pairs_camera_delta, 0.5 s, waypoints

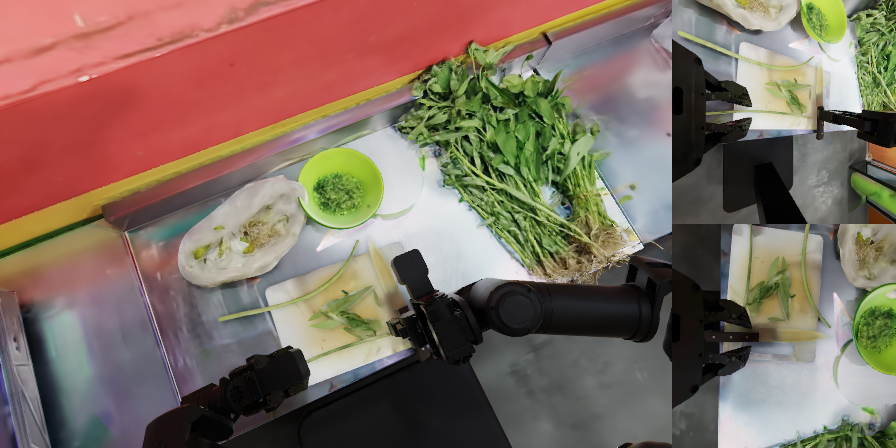R 144 184 925, -8 12 99, 92 -38 12, 37. L -67 268 880, 44 5 90, 41 88 -25, 22. Camera 970, 1 -27 -96

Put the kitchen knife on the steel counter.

R: position x=-1 y=+2 z=+7 rotation rx=-0.1 ry=-0.2 rz=+0.0 grip=-2 | L: position x=+0 y=+0 z=+0 grip=-1
